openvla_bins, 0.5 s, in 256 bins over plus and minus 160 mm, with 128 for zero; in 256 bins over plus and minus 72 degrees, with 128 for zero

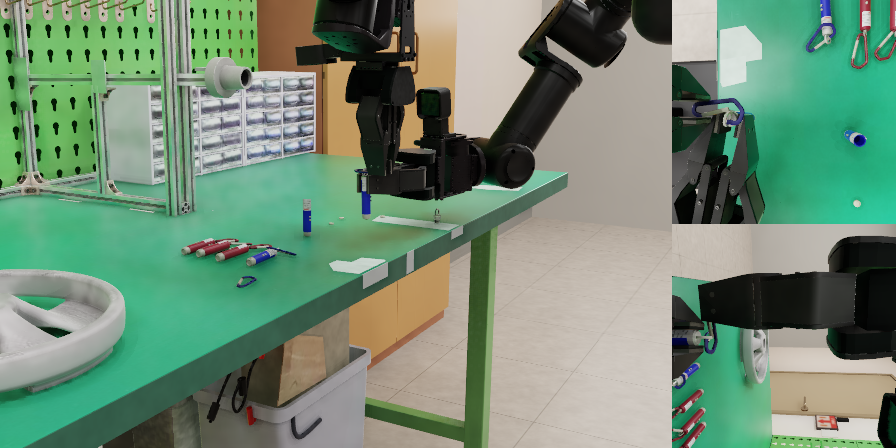R 48 -60 1194, -68 16 -72, -74 -15 66, 13. L 63 -83 1161, -1 98 22, 53 -19 83, 13. Camera 297, 0 -98 -22

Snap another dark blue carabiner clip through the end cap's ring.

128 128 127 128 128 128 0 129 128 126 128 128 128 0
